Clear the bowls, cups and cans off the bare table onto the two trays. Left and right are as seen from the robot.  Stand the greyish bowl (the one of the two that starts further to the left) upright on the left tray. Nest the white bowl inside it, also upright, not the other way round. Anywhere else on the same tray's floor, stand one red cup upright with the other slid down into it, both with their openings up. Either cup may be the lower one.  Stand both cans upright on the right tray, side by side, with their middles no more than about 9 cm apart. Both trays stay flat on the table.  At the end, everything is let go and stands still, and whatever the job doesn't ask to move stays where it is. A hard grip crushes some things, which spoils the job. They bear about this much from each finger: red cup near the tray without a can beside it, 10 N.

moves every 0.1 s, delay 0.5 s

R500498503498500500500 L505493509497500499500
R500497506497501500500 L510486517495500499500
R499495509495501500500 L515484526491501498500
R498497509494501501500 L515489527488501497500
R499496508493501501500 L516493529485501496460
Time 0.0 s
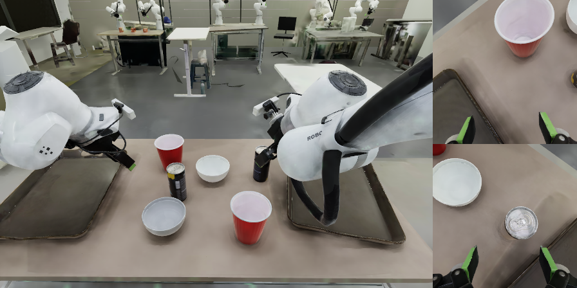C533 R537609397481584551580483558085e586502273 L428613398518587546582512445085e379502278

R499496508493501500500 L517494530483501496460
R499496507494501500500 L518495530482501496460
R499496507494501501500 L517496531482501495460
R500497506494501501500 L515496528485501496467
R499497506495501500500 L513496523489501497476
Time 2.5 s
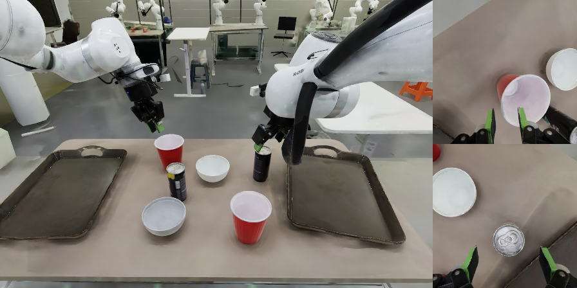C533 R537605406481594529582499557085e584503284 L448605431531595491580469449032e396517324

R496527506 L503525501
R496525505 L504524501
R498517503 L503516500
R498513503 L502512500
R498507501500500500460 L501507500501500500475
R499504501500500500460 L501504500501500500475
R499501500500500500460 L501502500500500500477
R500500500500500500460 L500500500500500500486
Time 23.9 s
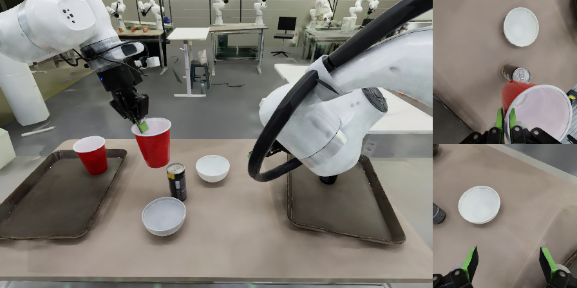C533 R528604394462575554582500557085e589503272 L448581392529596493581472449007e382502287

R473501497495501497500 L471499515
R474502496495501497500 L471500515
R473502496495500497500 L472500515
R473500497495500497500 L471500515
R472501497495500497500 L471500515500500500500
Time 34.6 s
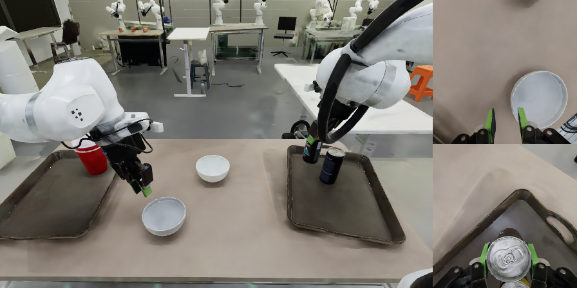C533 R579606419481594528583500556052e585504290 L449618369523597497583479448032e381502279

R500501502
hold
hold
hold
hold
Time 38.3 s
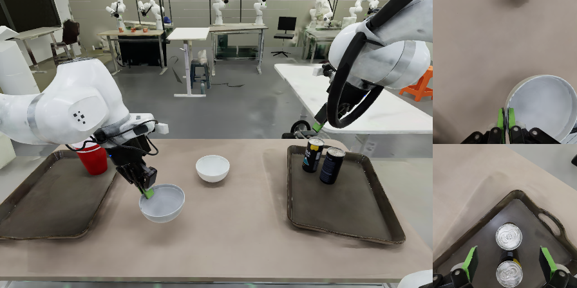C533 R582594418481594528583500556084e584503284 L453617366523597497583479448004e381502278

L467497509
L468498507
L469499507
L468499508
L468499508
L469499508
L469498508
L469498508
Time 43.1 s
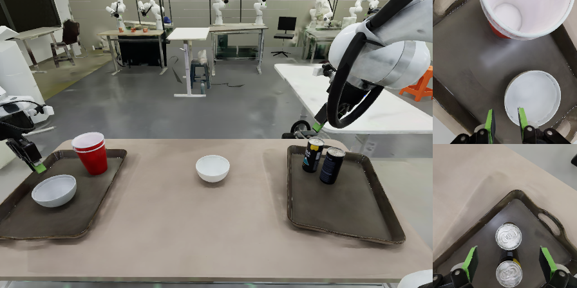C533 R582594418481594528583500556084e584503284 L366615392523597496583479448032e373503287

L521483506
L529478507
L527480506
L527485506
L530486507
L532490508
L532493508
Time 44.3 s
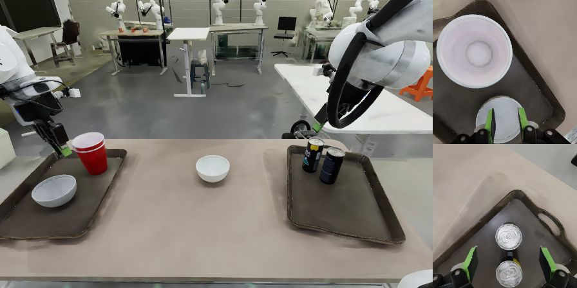C533 R582594418481594528583500556084e584503284 L388604397523597496583479448032e375502286

L533505509
L532506509
L532507509
L531507510
L532507510
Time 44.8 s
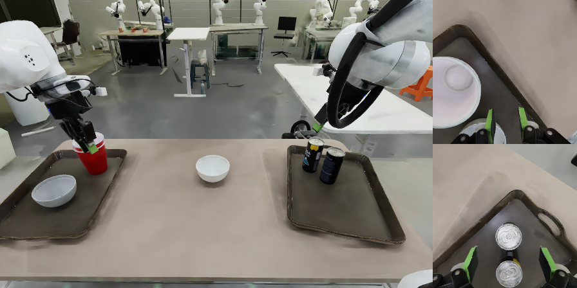C533 R582594418481594528583500556084e584503284 L406605401523597496583478448032e378503291

L532506510
L532506509
L532506509
L532507510
L532507510
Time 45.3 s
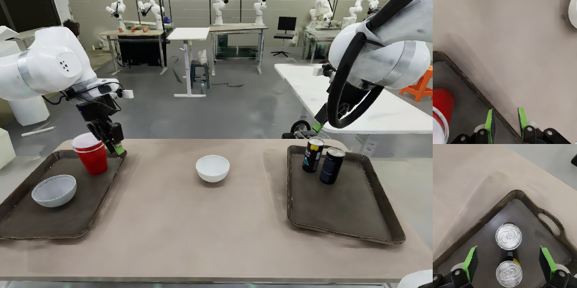C533 R582594418481594528583500556084e584503284 L423608405523597496583478448032e383504298

L532506510
L532505510
L533505510
L533506510
L532506510
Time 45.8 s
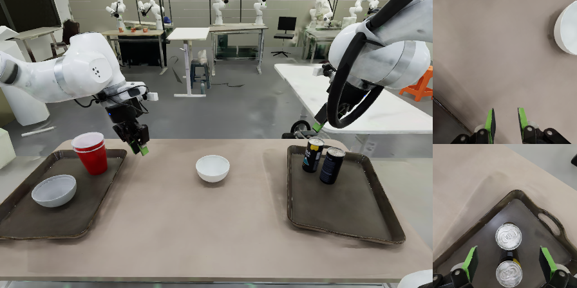C533 R582594418481594528583500556084e584503284 L440612408523597496583478448032e389507305

L532505510
L532504510
L530503509
L524503508
L518502506
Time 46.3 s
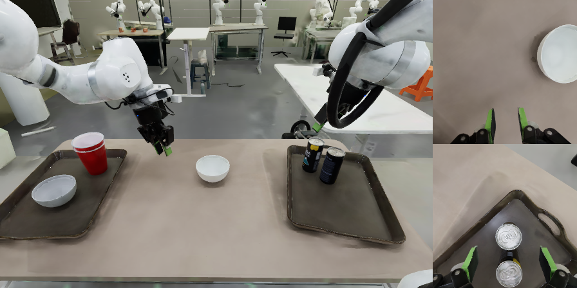C533 R582594418481594528583500556084e584503284 L458615412523597496583478448032e396511313

L509501504
L508500503
L508500503
L511501503
L509501503
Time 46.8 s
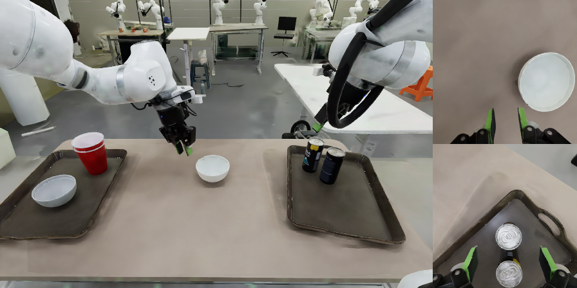C533 R582594418481594528583500556084e584503284 L473618416523597496583478448032e403516320

L506500503
L506499503
L507500502
L507501502
L503500502
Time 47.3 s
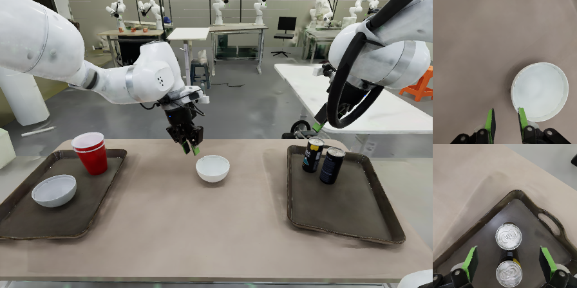C533 R582594418481594528583500556084e584503284 L479618417523597496583478448032e405518322

hold
hold
hold
hold
hold
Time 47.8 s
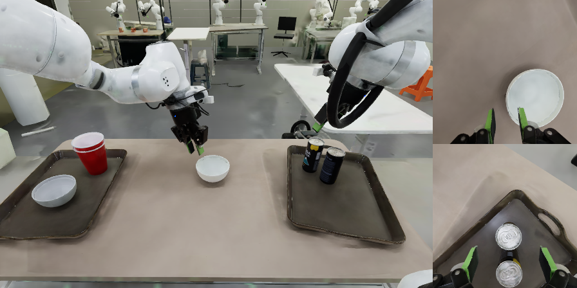C533 R582594418481594528583500556084e584503284 L482619418523597496583478448032e407520323

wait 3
L502509499
L505518498
L506523498
L506521498
L504514499
L503511499
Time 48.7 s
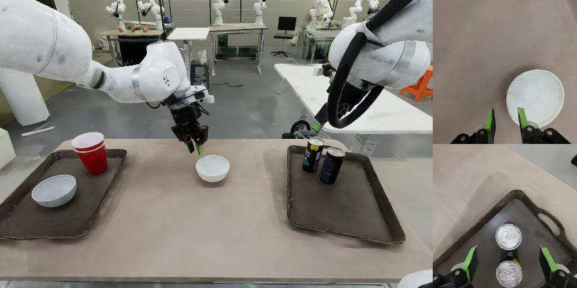C533 R582594418481594528583500556084e584503284 L482619418523597496583479448032e407520324

L502506499500500499468
L502503499500500499468
L501501500500500499470
L501501500500500500479
L501501500500500500488
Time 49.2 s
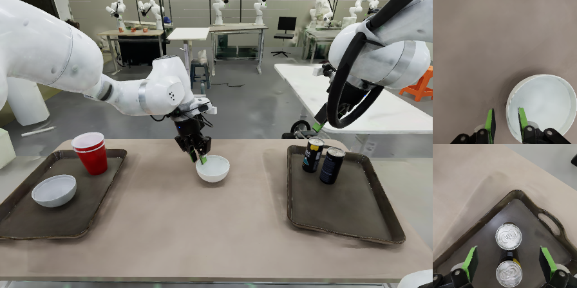C533 R582594418481594528583500556084e584503284 L484628417522597496583479448032e409523326

L501501500500500500495
hold
hold
L500494500
L500487500
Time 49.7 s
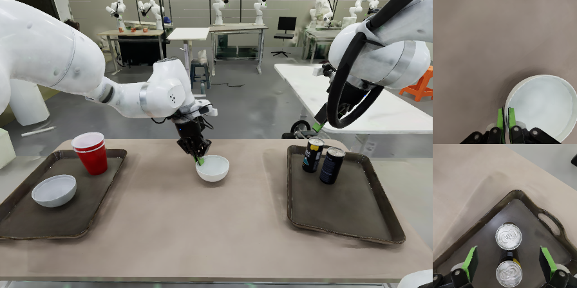C533 R582594418481594528583500556084e584503284 L484629417522597496583479448005e410523326

L500469499
L499456499
L499470499
L499492500
L500506500
hold
L500495498
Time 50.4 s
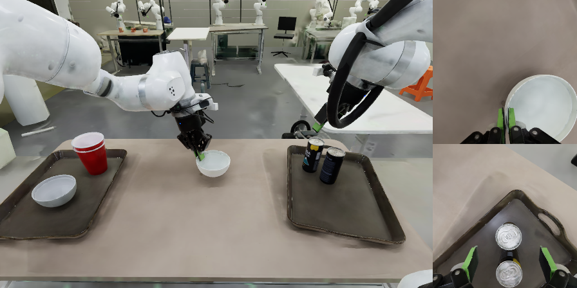C533 R582594418481594528583500556084e584503284 L485622417523597496583479448005e409522325

L500498499
L500501500
hold
hold
hold
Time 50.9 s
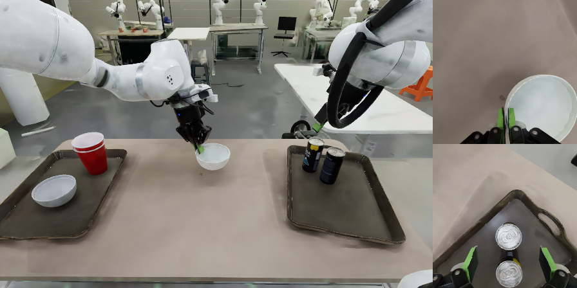C533 R583594418481594528583500556084e584503284 L485617417522597496583479448005e408520323

hold
L487498497
L474497494
L465496491
L467497490
L469499490
L467499491
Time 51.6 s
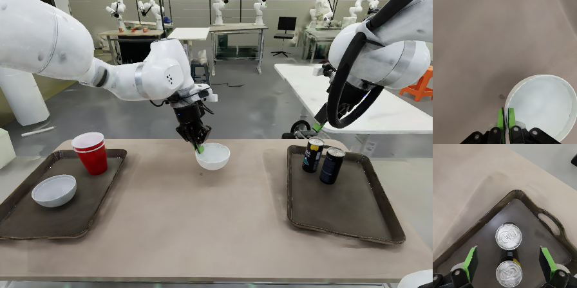C533 R583594418481594528583500556084e584503284 L484617417522597496583479448005e407519322

L466498491
L467497491
L468498491
L468499491
L468499490
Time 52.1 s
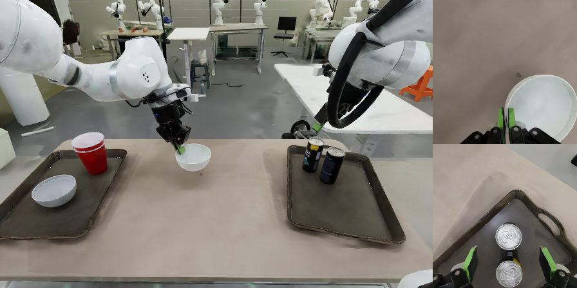C533 R583594418481594528583500556084e584503284 L467615413522597496583479449005e400513316

L468498490
L467498491
L467498491
L467498491
L468497490
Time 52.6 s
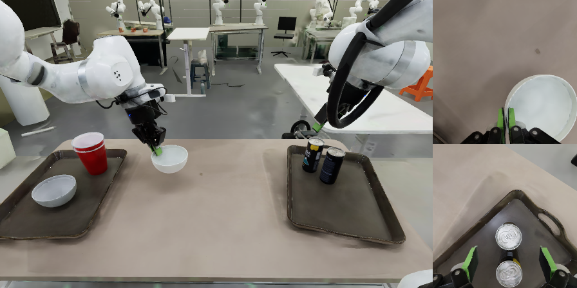C533 R583594418481594528583500556084e584503284 L449614409522597496583479449005e392508309

L467498490
L467498490
L467498491
L467498491
L466498491
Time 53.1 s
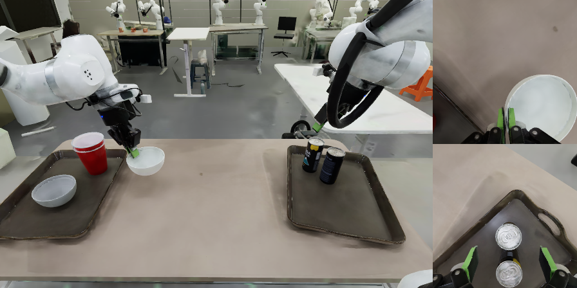C533 R583594418481594528583500556084e584503284 L432612405523597496583479449005e386505301

L466498490
L467497490
L468498490
L467499491
L467499491
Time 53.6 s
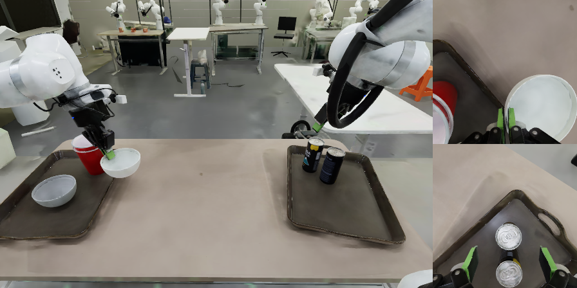C533 R583594418481594528583500556084e584503284 L415611402523597496583479449005e381503295

L467498491
L467498490
L467500490
L467501490
L467503491
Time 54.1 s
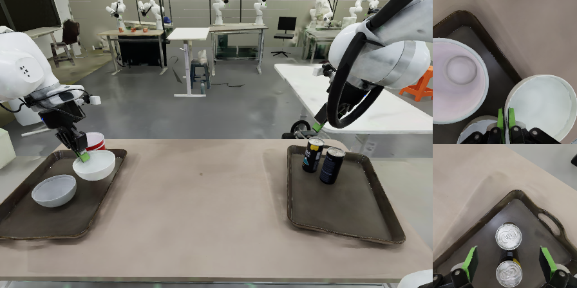C533 R583594418481594528583500556084e584503284 L397610398523597496583479449005e377503289

L467504491
L471511491
L476517492
L487523497
L496524500
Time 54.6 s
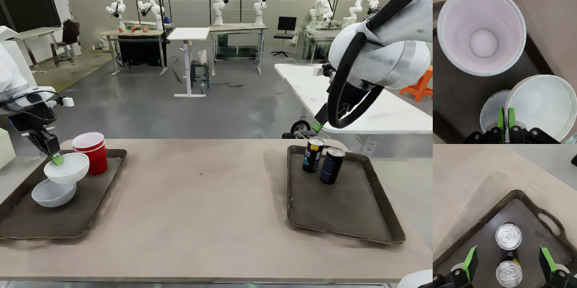C533 R583594418481594528583500556084e584503284 L379610394523597496583479449005e374502285

L502518502
L501512501
L499507500
L500506499
L500503500500500500528
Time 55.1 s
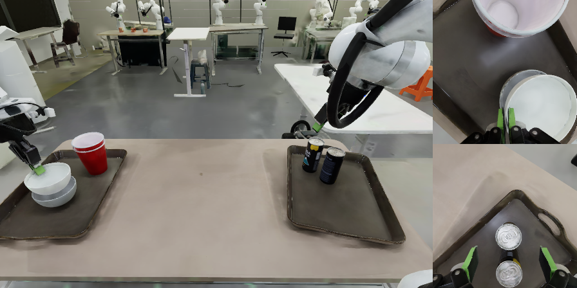C533 R583594418481594528583500556084e584503284 L368617390522597496583479449004e373503286

L500501500500500500528
L500501500500500500526
L500501500500500500518
L499495501500500500509
L498489501
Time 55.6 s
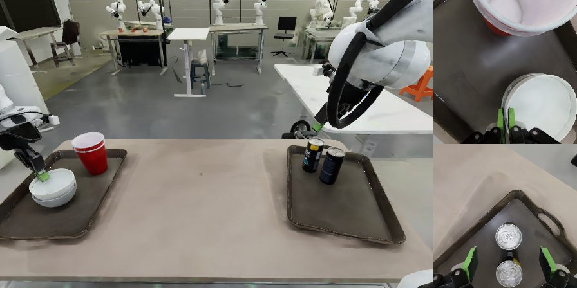C533 R583594418481594528583500556084e584503284 L368622391522597496583479448005e373503290

L495471502
L492458502
L490450503499500500540
L490451503499500500540
L494473502499500500540
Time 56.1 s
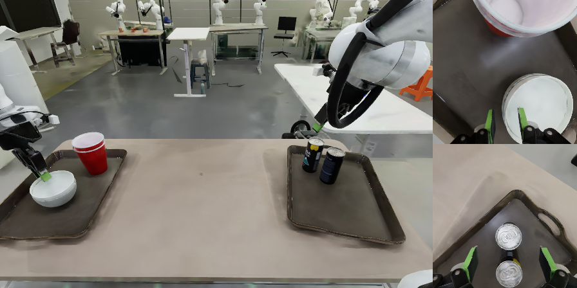C533 R583594418481594528583500556084e584503284 L368621391523597497583479448032e373503289

L498493499499500501540
L500506498500500501535
L499502500500500501527
L499499499500500500518
L499499499499500500510
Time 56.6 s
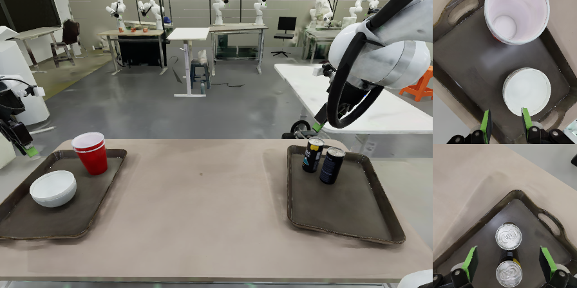C533 R583594418481594528583500556084e584503284 L364600393523597497583478448046e372502283

hold
hold
hold
hold
hold
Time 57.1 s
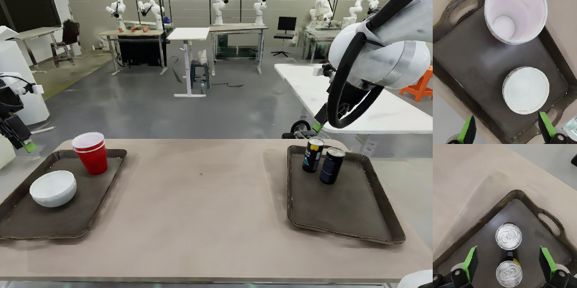C533 R583594418481594528583500556084e584503284 L364600393523597496583478448085e372502283

hold
hold
hold
hold
hold
